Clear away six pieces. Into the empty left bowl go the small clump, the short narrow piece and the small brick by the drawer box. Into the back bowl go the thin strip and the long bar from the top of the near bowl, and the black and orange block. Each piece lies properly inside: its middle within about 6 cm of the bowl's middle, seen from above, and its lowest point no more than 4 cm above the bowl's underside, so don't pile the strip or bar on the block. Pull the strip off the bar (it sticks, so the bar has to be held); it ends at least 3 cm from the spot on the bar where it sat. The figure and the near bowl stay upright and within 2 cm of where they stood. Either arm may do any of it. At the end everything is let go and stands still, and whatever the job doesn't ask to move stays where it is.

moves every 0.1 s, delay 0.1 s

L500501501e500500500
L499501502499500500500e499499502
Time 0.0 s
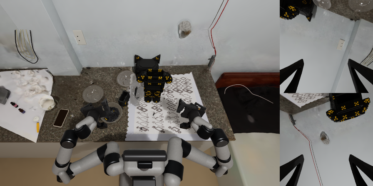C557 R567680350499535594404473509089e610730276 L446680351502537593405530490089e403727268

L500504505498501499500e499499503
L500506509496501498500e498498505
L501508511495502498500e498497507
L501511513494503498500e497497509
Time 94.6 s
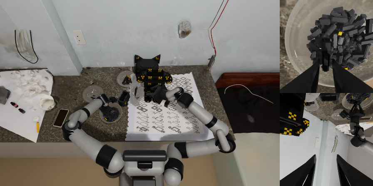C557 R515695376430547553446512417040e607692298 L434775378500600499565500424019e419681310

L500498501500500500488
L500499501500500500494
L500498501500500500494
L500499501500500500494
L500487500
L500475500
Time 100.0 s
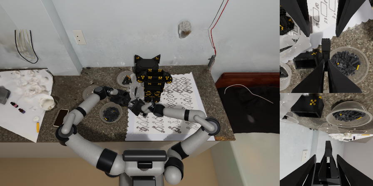C557 R482737375428549549451513414040e594690319 L471742382530595497451513414006e418673302

hold
R493506503
R487511505
R486512506
R488508508
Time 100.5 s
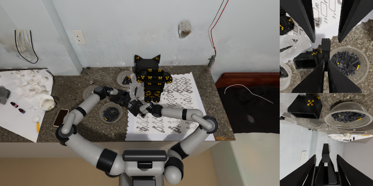C557 R479740376428549548451513414040e591690321 L471742382530595497451513414006e418673302

R489507508e485491510
R490508509e484490510
R494503506501500499460
R497497504501500500460
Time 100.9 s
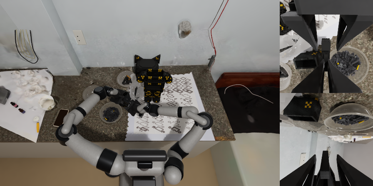C557 R475744378428550548451513414033e586688325 L471742382530595497451513414006e418673302

R500497502500501501475
R499497501500500501487
R499497501500500501487
R499497501500500501488
R499497501 L496500502
R500497501 L493500504
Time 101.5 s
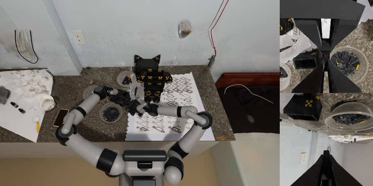C557 R474744379428549549451513414013e586688325 L470742382530595497450513414006e418673302

R500498501 L488499506
L484498507
L481494508
R500502498 L478491507500497502494
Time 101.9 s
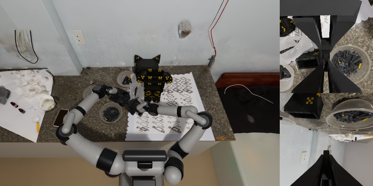C557 R474743380428548550450513414013e586688325 L470740383532595496448514416006e418673303

R501503498 L481493506500497502494
R501503498e498495500 L490492501
R501502499e498494500 L493491500
R500502498 L493490500
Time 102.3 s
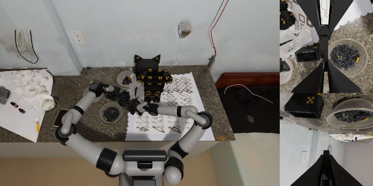C557 R475743380428548550450514415013e585687325 L464738385530595497450513414007e418673303

R499501498 L493491500
R499501498 L494491500
L494490501
L494491500
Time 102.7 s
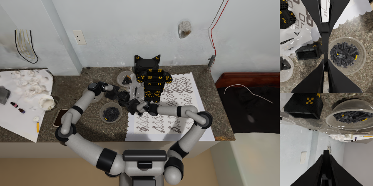C557 R474743380428549549450513414013e585686325 L463735386530595497450513414007e418673302

L494491500
L495493499
L496495500
L496497499
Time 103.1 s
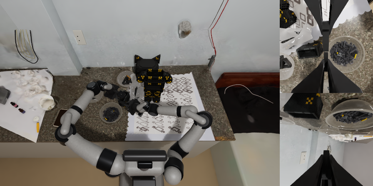C557 R474743380428549549450513414013e585686325 L462734386529596497450513414007e418673302

L497497499
L497498499
L497498499
L498498500
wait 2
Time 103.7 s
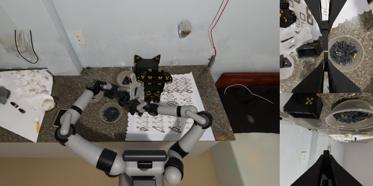C557 R474743380428549549450513414013e585686325 L461733386529596497450513414007e418673302

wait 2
L497505511501498501494
L495511521502497503494
L496517528503497504494
L500523529502497504494
L498522531502496505494
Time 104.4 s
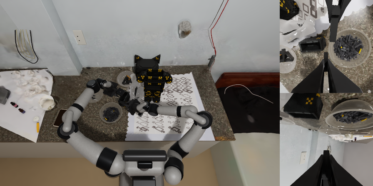C557 R474743380428549549450513414013e585686325 L458735394526597502453514413007e420674306

L498520531503496505494
L499520530503496504494
L499521530503496504494
L498522530503496504494
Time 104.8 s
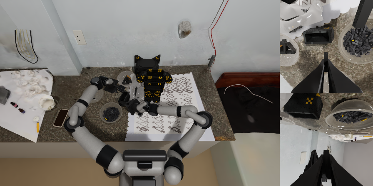C557 R474743380428549549450513414013e585686325 L456742406519598507457515411007e424678315

L500521531503496504494
L500521531503496504494
L501522530503496504494
L504522530503496504494
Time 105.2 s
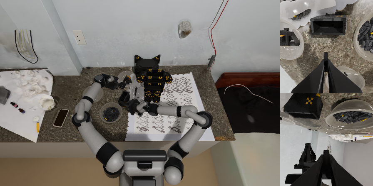C557 R474743380428549549450513414013e585686325 L453748419512598513462517409007e429684324

L507522530503496504494e519522523
L513522530503496504494e521522522
L516524527503496504494
L520525525503496504494
